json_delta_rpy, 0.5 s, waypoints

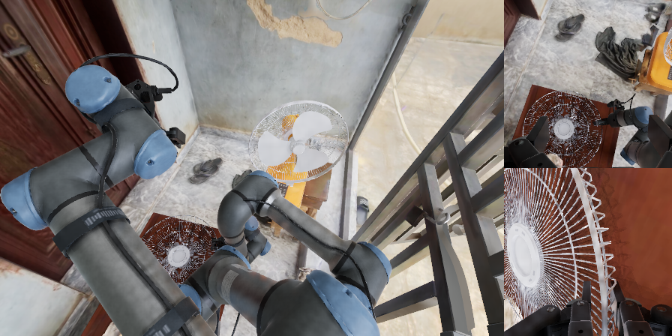R 381 226 -120, -11 65 -75, 12 -74 -66, 19. L 374 273 667, 47 -1 -88, 2 -100 2, 88. Camera -103 27 1153, 63 0 -77, 0 -100 0

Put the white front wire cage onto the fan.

{"right": {"position": {"x": 4.5, "y": -1.8, "z": 44.0}, "rotation": {"roll": 0.0, "pitch": 0.0, "yaw": 0.1}, "grip": 0.00}}
